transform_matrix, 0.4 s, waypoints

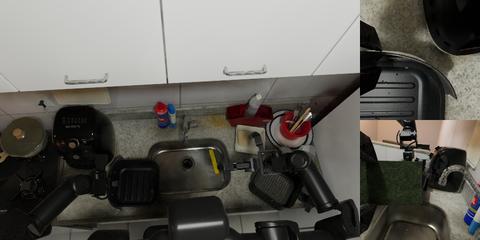R 321 -144 234, 5 92 -38, 19 -38 -91, 65. L 317 365 64, 20 -1 -98, -3 -100 0, 27. Camera 40 38 1377, 42 -2 -91, -6 -100 0
right matrix: 0.981 0.186 0.054 0.321 0.022 -0.381 0.924 -0.144 0.192 -0.905 -0.378 0.234; gripper: 0.065
left matrix: 0.980 -0.027 0.198 0.317 -0.026 -1.000 -0.006 0.365 0.198 0.001 -0.980 0.064; gripper: 0.027

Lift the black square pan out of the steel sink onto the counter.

right gripper: 0.054
left matrix: 0.980 -0.025 0.197 0.316 -0.024 -1.000 -0.004 0.365 0.197 0.000 -0.980 0.062; gripper: 0.000
